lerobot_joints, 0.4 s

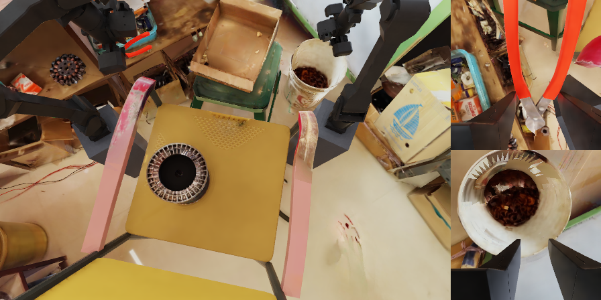R joints -68 112 59 -28 0 -103, 349 -441 33, 16 -2 -99, 98 12 15, 26. L joints 15 69 74 -82 0 39, 158 248 279, 17 -15 -97, -98 -13 -15, 36. Camera -294 -11 903, 25 -1 -97, -3 -100 0
{"right_j1.pos": -67.8, "right_j2.pos": 111.7, "right_j3.pos": 58.5, "right_j4.pos": -27.7, "right_j5.pos": 0.0, "right_j6.pos": -103.3, "right_grip.pos": 30, "left_j1.pos": 15.3, "left_j2.pos": 69.1, "left_j3.pos": 74.2, "left_j4.pos": -81.7, "left_j5.pos": -0.3, "left_j6.pos": 39.2, "left_grip.pos": 41}

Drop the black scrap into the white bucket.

{"right_j1.pos": -56.3, "right_j2.pos": 106.3, "right_j3.pos": 67.6, "right_j4.pos": -47.6, "right_j5.pos": -2.8, "right_j6.pos": -98.4, "right_grip.pos": 30, "left_j1.pos": 15.3, "left_j2.pos": 69.1, "left_j3.pos": 74.2, "left_j4.pos": -81.7, "left_j5.pos": -0.3, "left_j6.pos": 39.2, "left_grip.pos": 0}
